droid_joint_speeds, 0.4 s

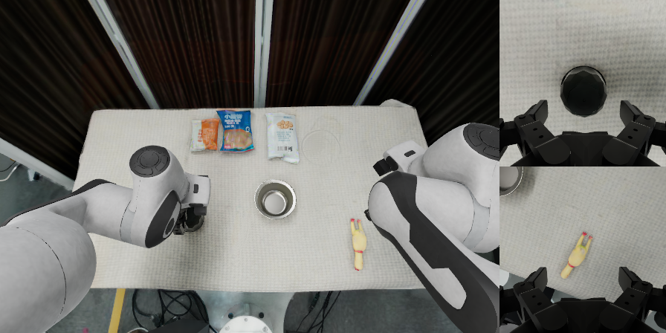R joints -4 -14 0 -146 0 131 -81, 430 -287 216, -1 0 -100, 52 -86 0, 85. L joints -38 -4 34 -156 6 151 31, 400 218 104, -1 1 -100, -100 -9 1, 85. Camera 208 24 882, 41 3 -91, 10 -99 1

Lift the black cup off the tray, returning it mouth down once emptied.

[0.00, 0.00, 0.00, 0.00, 0.00, 0.00, 0.00, 0.00, -0.04, 0.25, -0.02, 0.00, -0.31, 0.21, 0.22, 0.00]
